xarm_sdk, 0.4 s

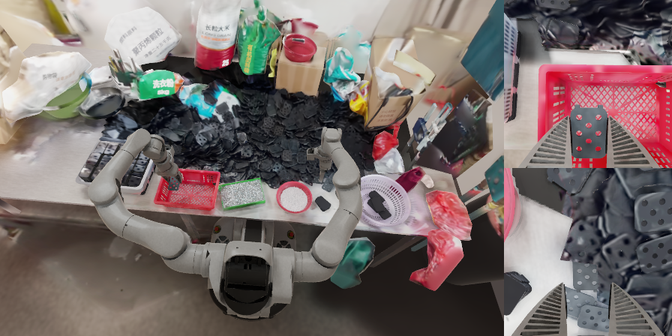R 619 -360 57, -2 -9 -100, 99 -14 0, 67. L 477 422 136, 10 0 -100, -2 -100 0, 53. Camera -196 -19 1346, 54 3 -84, 7 -100 1
right.set_servo_cartesian([618.9, -360.2, 57.3, -179.8, 5.2, 82.2])
right.set_gripper_position(475)
left.set_servo_cartesian([476.9, 421.7, 135.7, -179.8, -5.5, -1.0])
left.set_gripper_position(379)

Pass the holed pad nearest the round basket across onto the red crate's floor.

right.set_servo_cartesian([618.4, -356.9, 55.0, -179.9, 5.3, 82.6])
right.set_gripper_position(484)
left.set_servo_cartesian([480.3, 421.3, 139.2, -179.7, -6.0, -0.9])
left.set_gripper_position(355)
